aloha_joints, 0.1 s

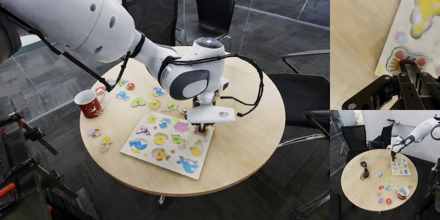R joints -24 81 8 -58 -13 139 -60, 686 -229 22, -1 -1 -100, -71 70 0, 12. Camera 341 -493 589, 39 56 -73, 75 -65 -9
[-0.413, 1.419, 0.137, -1.019, -0.221, 2.434, -1.040, 0.14]

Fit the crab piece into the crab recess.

[-0.411, 1.420, 0.138, -1.023, -0.222, 2.428, -1.041, 0.00]
